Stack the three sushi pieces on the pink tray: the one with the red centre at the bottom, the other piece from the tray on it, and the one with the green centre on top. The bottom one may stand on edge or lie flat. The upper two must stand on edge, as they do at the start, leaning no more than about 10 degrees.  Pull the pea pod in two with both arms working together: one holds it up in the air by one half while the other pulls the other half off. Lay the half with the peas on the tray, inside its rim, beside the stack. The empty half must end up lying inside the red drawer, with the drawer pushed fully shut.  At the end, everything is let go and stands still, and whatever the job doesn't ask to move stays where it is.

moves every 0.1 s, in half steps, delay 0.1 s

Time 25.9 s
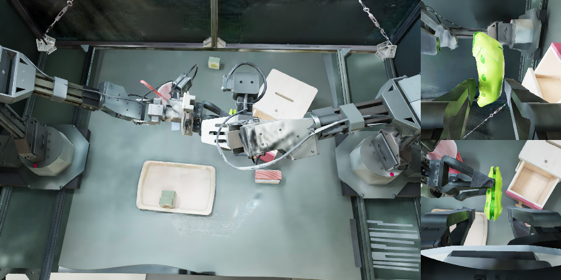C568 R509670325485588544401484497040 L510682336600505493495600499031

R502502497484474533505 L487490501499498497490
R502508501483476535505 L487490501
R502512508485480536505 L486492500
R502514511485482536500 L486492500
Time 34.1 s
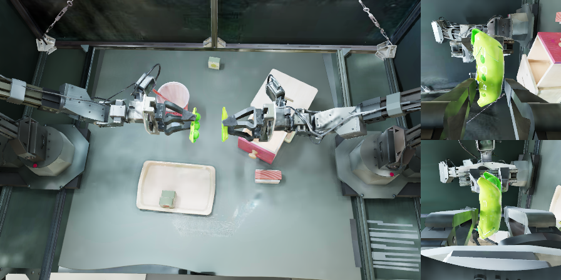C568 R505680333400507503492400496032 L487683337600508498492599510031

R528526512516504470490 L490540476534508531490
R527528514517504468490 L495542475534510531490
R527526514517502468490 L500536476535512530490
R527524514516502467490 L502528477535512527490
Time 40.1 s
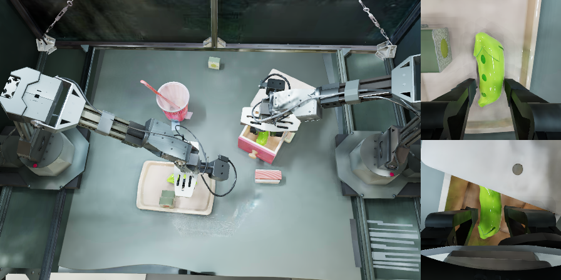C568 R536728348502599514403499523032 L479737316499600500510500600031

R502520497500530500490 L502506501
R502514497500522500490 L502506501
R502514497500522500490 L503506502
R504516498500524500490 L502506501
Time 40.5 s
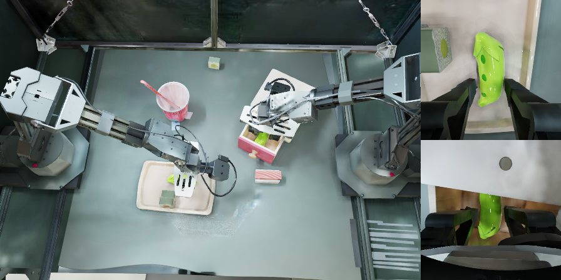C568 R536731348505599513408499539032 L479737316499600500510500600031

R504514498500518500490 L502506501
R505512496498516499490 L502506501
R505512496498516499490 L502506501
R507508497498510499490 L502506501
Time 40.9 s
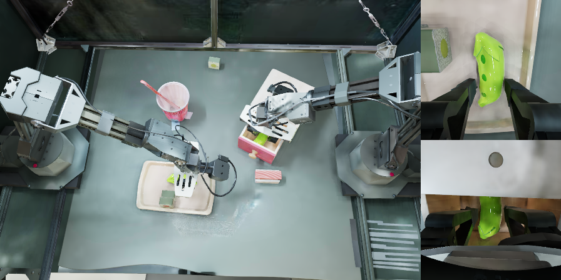C568 R536733348506599512413499550032 L479737316499600500510500600031

R506504499 L502506501
R506502499 L502506501
R506502499 L502506501
R506502499 L502506501
R507502500 L502506501
L502506501
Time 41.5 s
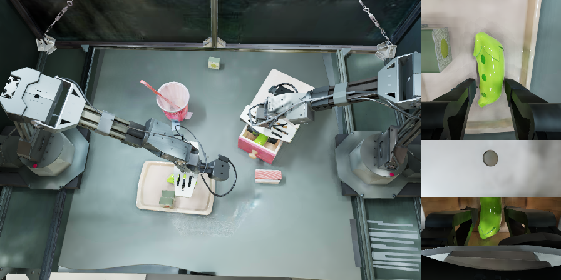C568 R536734348506599512414499551032 L479737316499600500510500600031

L502506501
L502506501
L502506501
L502506501
L502506501
L502506501
L502506501
L502506501
L502506501
R497498501500500500514 L502506501500498500514
R500500500501500498506 L502506501500498500511
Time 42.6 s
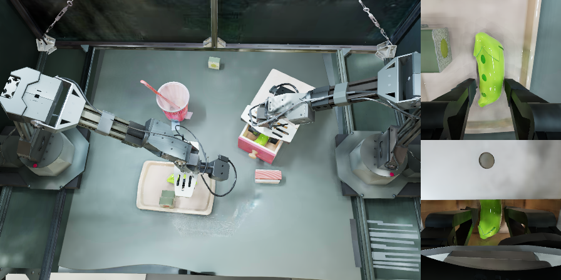C568 R536734348506599512414499551033 L479737316499600500510500600032

L502506501500498500509
hold
hold
hold
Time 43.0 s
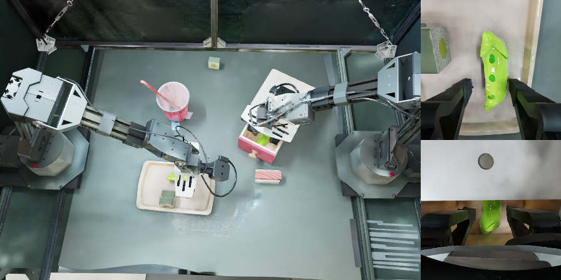C568 R537734348507599512414500551038 L480738316499600500509500600041

hold
R496470499 L499472502
R497442498503500499500 L500444500
R495412497504500501500 L496424499499486494507
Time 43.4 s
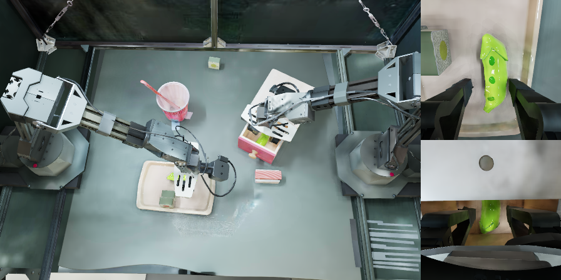C568 R537731349508599512415500552038 L478737316497600500509500600041

R493396493506498499500 L496416495498472489507
R482414473515498493500 L479426492498464492511
R472440456524498487500 L459440489498462496508
R466470440530496485504 L453454487498466499507
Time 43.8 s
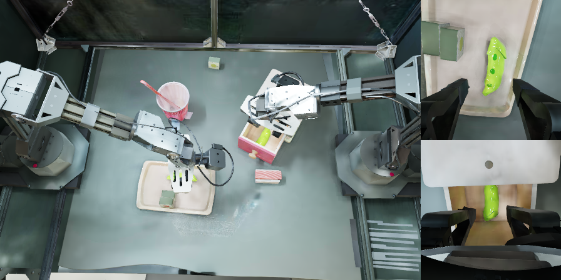C568 R535716346512597520415500553038 L475725315500600500487500599053

R463488438531494483500 L454464485500472500500
R463496438531496480506 L464474489500480500500
R463498440531496480500 L471478492500486500500
R469518449534498480500 L485484497500448500500
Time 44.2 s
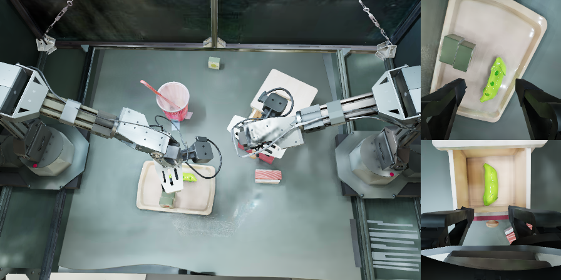C568 R528715335523590538415499552045 L468721314500600500471500596056

R475534458533498481500 L492490497500410500500
R486528475521498488500 L497494501500432500500
R492530490513498492500 L499494502500444500500
R497534498511498495500 L499494502500446500500
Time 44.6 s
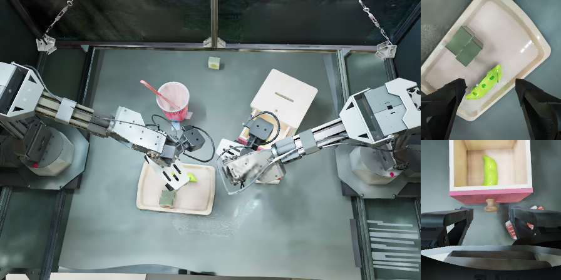C568 R525720329530581550414499552045 L467720313499600500432500573056

R500536500509498494500 L499494502499446497500
R499532497508498496500 L499494502501456498500
R501526496508498496500 L501494503500464500500
R498516496 L502494504501480498500
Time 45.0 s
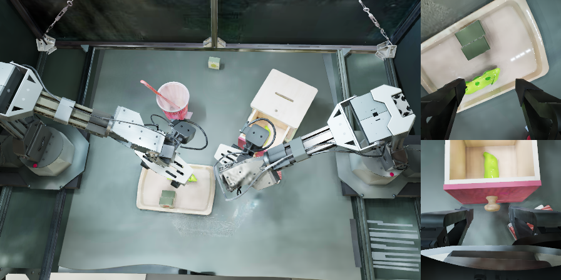C568 R525727330532578554415499552045 L467720313500600500413500549056

R498512496 L502494504499472497500
R499512497503498499500 L502494504501462498500
R499514497504498498500 L501494506500454500500
R501516496 L501494506500452500500
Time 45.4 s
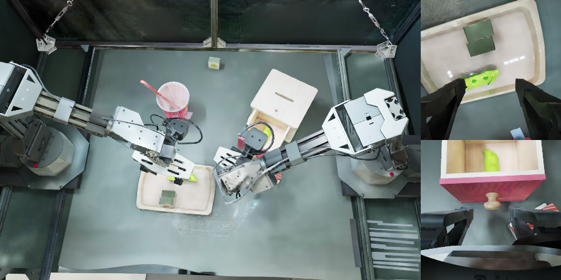C568 R525729330533576556414499552045 L467720313500600500404500529056

R501516496504498498500 L501494506500452500500
R498508496 L498494506501470498500
R498504496 L498494506501488498500
R498498496 L499494504
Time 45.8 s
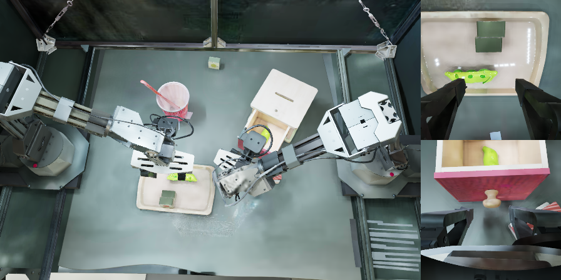C568 R525731330534575557414500552045 L467720313500600500400500508056

R498498496 L499494504
R498498496 L501494506
R498498496 L501496506
R501498496 L501498503
hold
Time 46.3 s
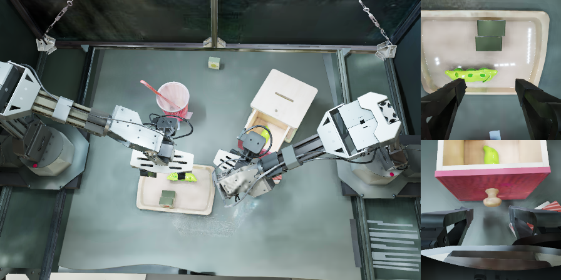C568 R525731330533575557414499551045 L467720313500600500400500508056

hold
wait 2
R511500520 L499514480
R523500538 L501528460498500499500
R532498552 L498548450
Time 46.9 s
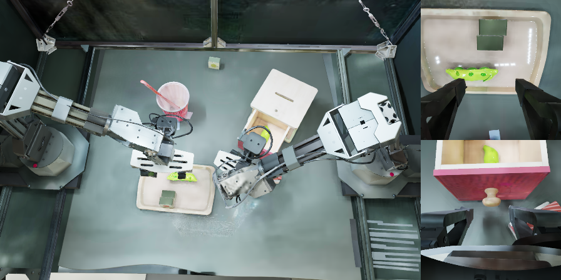C568 R527732331533575558413500550045 L468720312502600500400502506056

R536492564 L495562448501502503500
R536492567 L494560467
R538494568 L494554481
R540496569 L497542491
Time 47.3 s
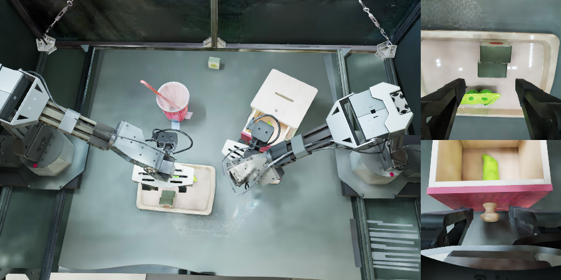C568 R532732340533575558413499550045 L468729306502600500400502506056

R538496565 L496534495
R527496548 L496522495
R523496540 L493518495
R524496536 L493518495
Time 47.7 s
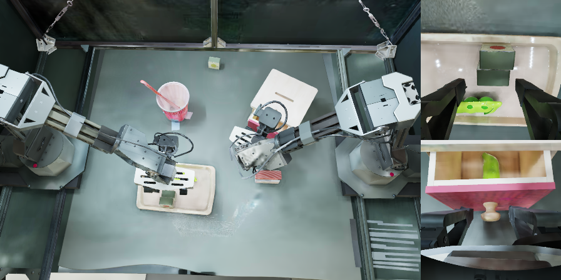C568 R536732348533575558414499550045 L468732306502600500400502506056

R524496536 L493516495
R522496532 L495516497
R518498527 L496512495
R516498523 L495512497
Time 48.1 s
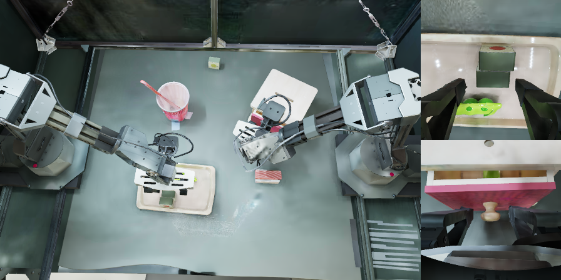C568 R539731352532575558414499550045 L468733306502600500400502506056

R517498521 L493512495
R517498524 L493514495
R517498524 L496510495
R517498521 L496508495
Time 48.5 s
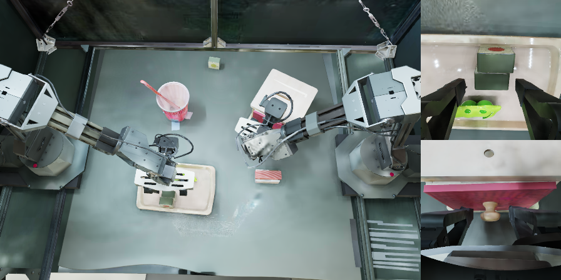C568 R540731355532575558414499550045 L468734305501600500400501507056

R511498515 L498506496
R509498511 L499504497
R509498511 L498502496
R509498511 L499502497
R509498511 L499502497
